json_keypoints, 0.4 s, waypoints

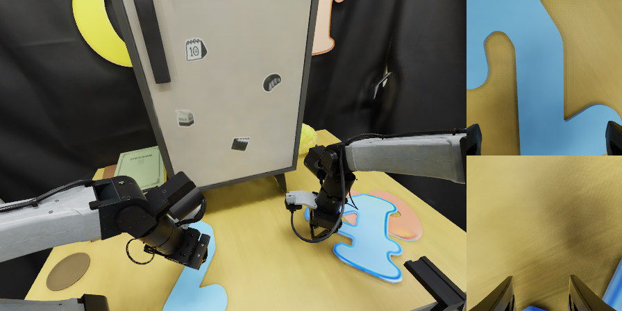R 286 -146 55, -9 18 -98, 98 -17 -12, 39. L 172 172 101, 29 -9 -95, -22 -97 3, 87. Camera -81 0 550, 82 14 -56, 12 -99 -7
{"right": {"points": [296.9, -168.3, 172.4, 256.9, -141.3, 58.6, 314.6, -151.1, 51.3]}, "left": {"points": [136.8, 182.8, 215.5, 160.1, 119.4, 102.8, 184.2, 223.9, 100.0]}}

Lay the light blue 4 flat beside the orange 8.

{"right": {"points": [293.7, -221.6, 249.5, 251.8, -162.6, 137.0, 339.1, -241.3, 125.2]}, "left": {"points": [136.8, 182.9, 215.5, 160.0, 119.0, 102.7, 184.3, 224.4, 99.9]}}
